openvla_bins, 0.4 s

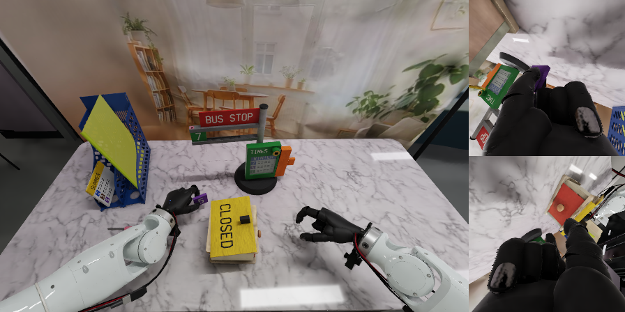R 197 212 593, -97 19 16, -1 60 -80, 38, tips 13 -113 201, 16 -163 199, -3 -121 122, 12 -123 89, 27 -118 103. L -124 161 732, 80 13 59, -39 -63 67, 7, tips -3 132 209, -14 146 195, -22 118 121, -8 119 114, 8 117 107. Camera 704, 0 -68 -73

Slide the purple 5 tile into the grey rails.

128 128 128 128 128 128 112 128 128 128 128 128 128 128 128 128 128 128 128 128 128 128 103 60 103 126 138 139 0 128 128 128 128 128 128 128 128 128 128 128 128 128 128 128
